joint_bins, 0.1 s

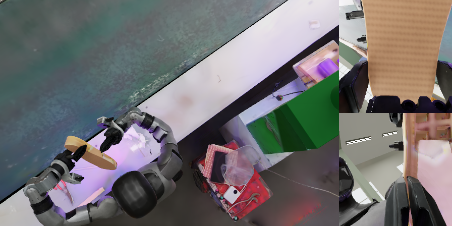R joints -47 -19 18 10 96 67 56, 195 40 264, -34 74 58, 30 67 -67, 3. L joints -112 87 -69 14 -16 -80 -57, 247 102 302, 31 -68 -66, 38 73 -57, 70. Camera 9 -138 1468, 13 -9 -99, -59 -81 0

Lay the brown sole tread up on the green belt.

130 135 126 129 127 130 127 0 120 127 118 128 114 129 113 141
